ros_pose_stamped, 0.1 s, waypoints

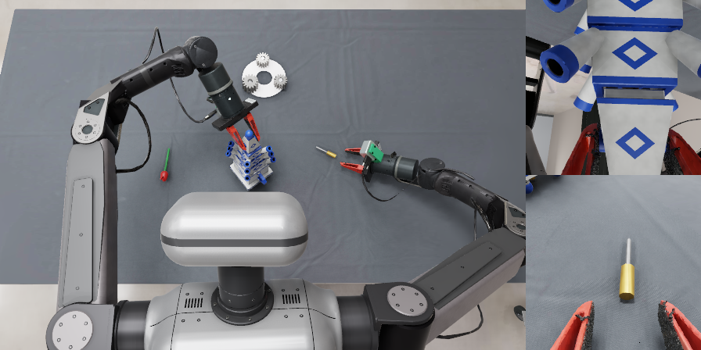R 434 -290 31, 38 82 -43, 91 -42 0, 39. L 408 -10 239, -58 -43 -69, 60 -80 0, 34. Camera 30 -19 1142, 31 -2 -95, -3 -100 1
right_pose: {position: {x: 0.4344, y: -0.2904, z: 0.0314}, orientation: {x: -0.712, y: -0.455, z: -0.451, w: 0.288}}
right_gripper: {position: 0.0390}
left_pose: {position: {x: 0.4083, y: -0.0100, z: 0.2386}, orientation: {x: 0.873, y: 0.292, z: -0.371, w: 0.122}}
left_gripper: {position: 0.0339}

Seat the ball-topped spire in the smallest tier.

right_pose: {position: {x: 0.4345, y: -0.2904, z: 0.0315}, orientation: {x: -0.711, y: -0.456, z: -0.451, w: 0.288}}
right_gripper: {position: 0.0384}
left_pose: {position: {x: 0.4082, y: -0.0120, z: 0.2346}, orientation: {x: 0.874, y: 0.287, z: -0.373, w: 0.122}}
left_gripper: {position: 0.0000}
